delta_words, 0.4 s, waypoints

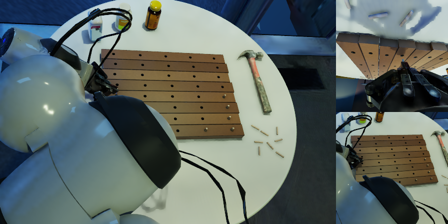R 5 791 514, 68 70 21, -28 -1 96, 4. Camera 850, 19 85 49, 98 -21 0

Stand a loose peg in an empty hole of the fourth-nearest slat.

R down 1 tipnear 1 close 4
